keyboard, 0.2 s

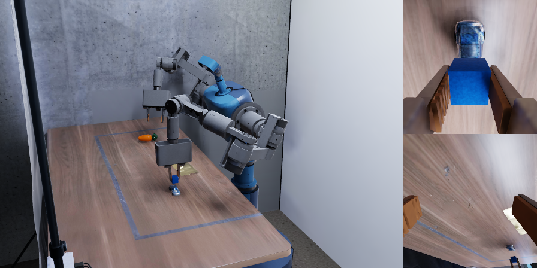R -236 636 1959, -7 93 -37, 99 0 -17, 68. L -108 709 1444, 0 100 1, 95 0 33, 24. Base. Camera 778, 0 34 94, 100 0 0

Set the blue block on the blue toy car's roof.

L> a4 f13 w9 e1 x24
